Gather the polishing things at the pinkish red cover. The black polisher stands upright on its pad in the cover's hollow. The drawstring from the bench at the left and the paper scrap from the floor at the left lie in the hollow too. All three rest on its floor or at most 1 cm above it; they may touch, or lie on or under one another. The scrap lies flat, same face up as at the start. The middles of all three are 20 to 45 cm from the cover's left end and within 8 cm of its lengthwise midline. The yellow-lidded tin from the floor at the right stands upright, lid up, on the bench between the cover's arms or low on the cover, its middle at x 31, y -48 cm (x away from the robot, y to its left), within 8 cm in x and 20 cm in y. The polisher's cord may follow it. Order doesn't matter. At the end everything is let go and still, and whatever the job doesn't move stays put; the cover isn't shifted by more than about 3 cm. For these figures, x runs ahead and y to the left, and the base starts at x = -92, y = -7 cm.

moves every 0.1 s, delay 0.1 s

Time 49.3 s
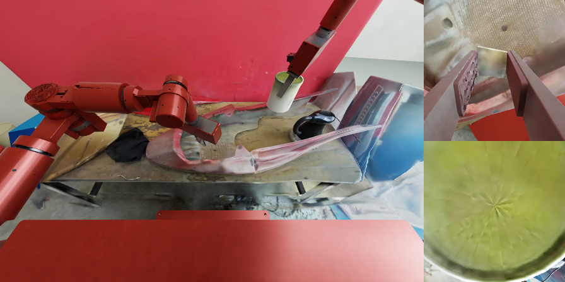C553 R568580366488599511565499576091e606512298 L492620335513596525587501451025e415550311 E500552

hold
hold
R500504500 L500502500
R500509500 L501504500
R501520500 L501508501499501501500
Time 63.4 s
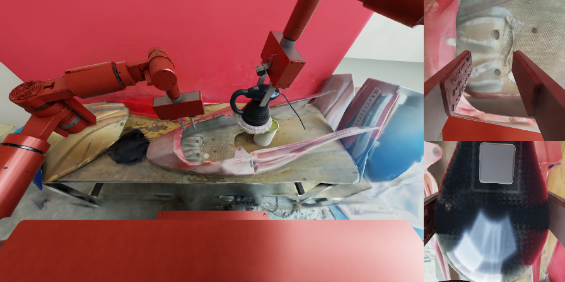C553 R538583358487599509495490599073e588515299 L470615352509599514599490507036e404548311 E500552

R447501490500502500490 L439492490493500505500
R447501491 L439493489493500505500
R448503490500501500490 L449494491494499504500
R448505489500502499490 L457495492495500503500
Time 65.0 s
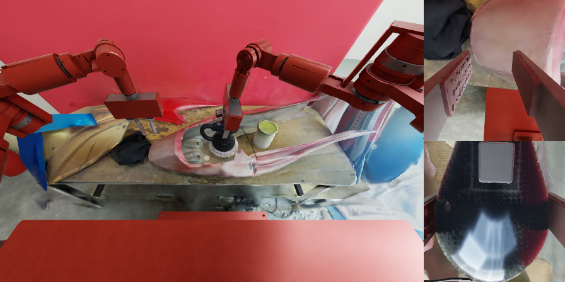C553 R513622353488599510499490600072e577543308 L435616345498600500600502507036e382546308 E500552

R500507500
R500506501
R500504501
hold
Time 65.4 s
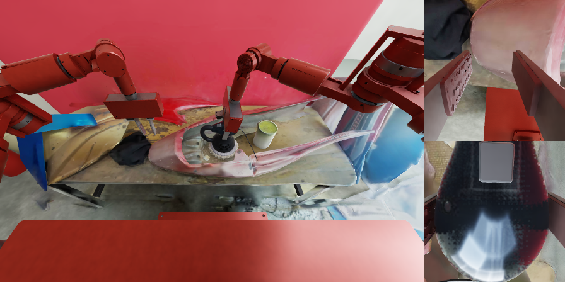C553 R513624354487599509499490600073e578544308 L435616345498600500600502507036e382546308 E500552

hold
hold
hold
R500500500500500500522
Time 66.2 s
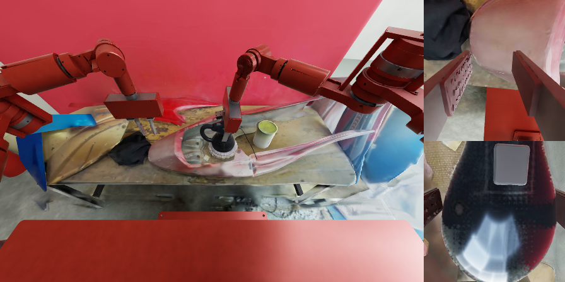C553 R513624354487599510500490599094e578544308 L435616345498600500600502507036e382546308 E500552

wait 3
R500498500
R500496500
R502488499
R503481498
R504469497
R505459496
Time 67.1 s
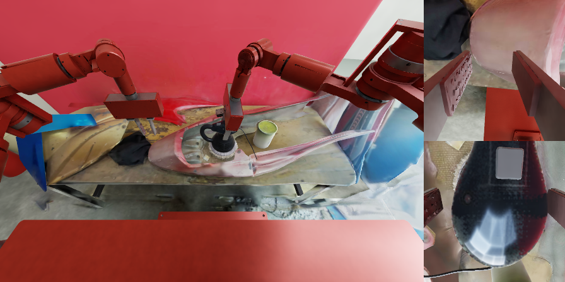C553 R514617353487599510499490599094e579539307 L435616345498600500600502507036e382546308 E500552

R506453496
R507449495
R506457496
R505465497
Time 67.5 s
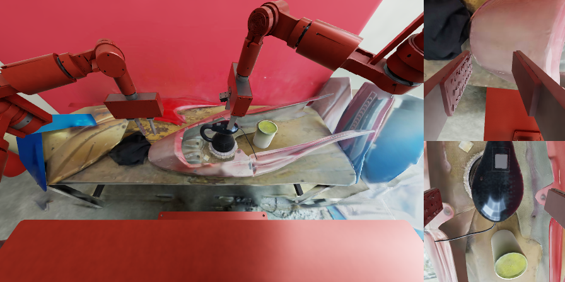C553 R517597351487599510499490599094e580530305 L435616345498600500600502507036e382546308 E500552

R503476498
R501486499
R500493499
R500497500
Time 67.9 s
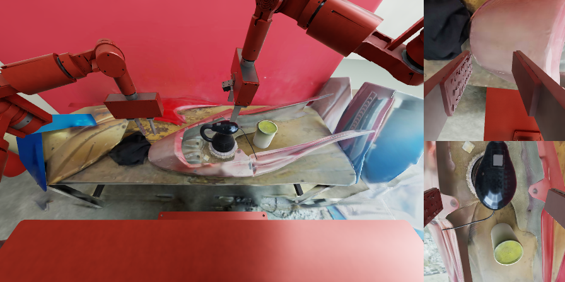C553 R518591351487599510500490599094e580526304 L435616345498600500600502507036e382546308 E500552

hold
Re503503502
Re503503502
hold
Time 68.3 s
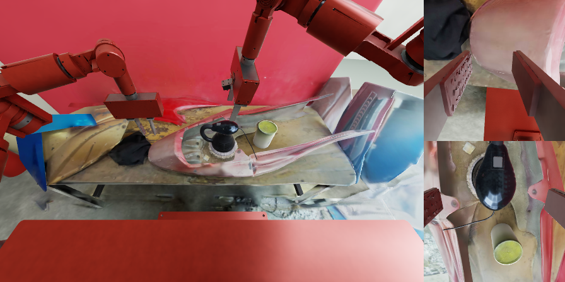C553 R517590350487599510499490599094e580526304 L435616345498600500600502507036e382546308 E500552

hold
hold
hold
hold
hold
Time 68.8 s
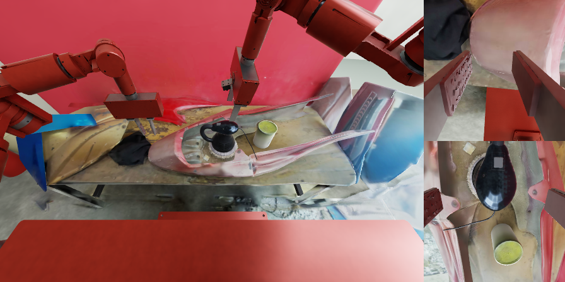C553 R517590351487599510499490599094e580526304 L435616345498600500600502507036e382546308 E500552

hold
hold
hold
hold
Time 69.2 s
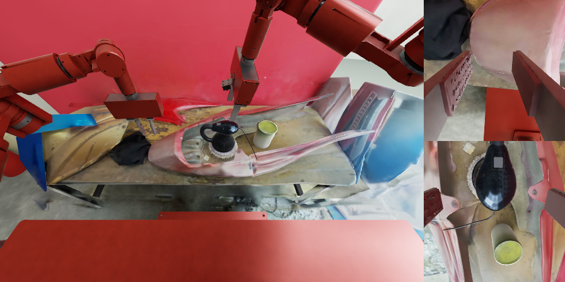C553 R517590351487599510499490599094e580526304 L435616345498600500600502507036e382546308 E500552

hold
hold
hold
hold
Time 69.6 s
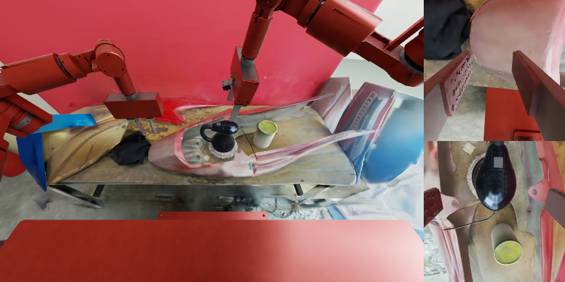C553 R517590351487599510499490599094e580526304 L435616345498600500600502507036e382546308 E500552

done
